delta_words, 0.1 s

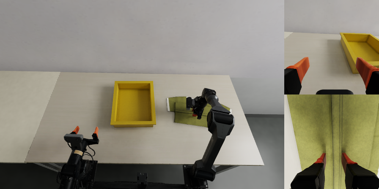R 375 968 513, -10 99 -2, 16 4 99, 35. L -283 823 330, 8 23 97, 100 -7 -6, 100. Camera 996, 1 83 56, 100 -2 0

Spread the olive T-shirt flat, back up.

R right 3 down 5 tipright 1 open 1 L right 0
